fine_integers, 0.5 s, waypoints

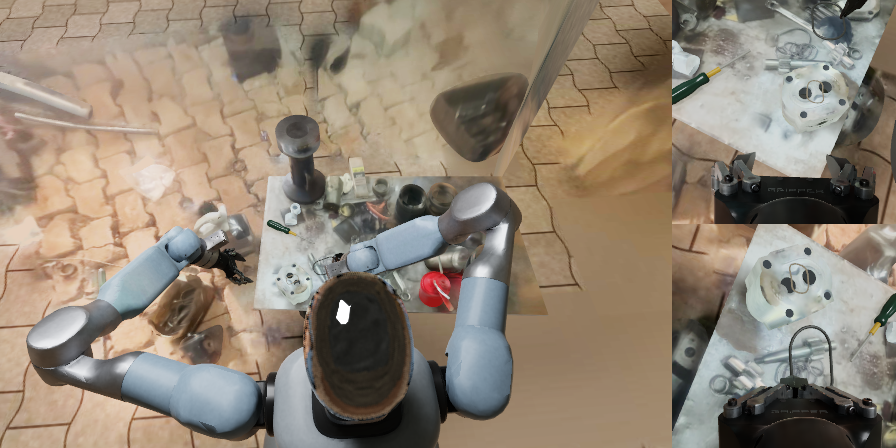R 457 18 132, 33 29 -90, 90 21 39, 1. L 456 289 185, 14 -40 -91, -94 -34 0, 79. Camera -104 27 1370, 51 -2 -86, -7 -100 -2
45729,1835,13162,17997,23715,6707,135,45550,28883,18481,23266,-16402,5113,7870

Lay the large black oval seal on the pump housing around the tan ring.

44732,11909,14529,13365,26814,6566,0,45569,28890,18473,23278,-16397,5122,8015
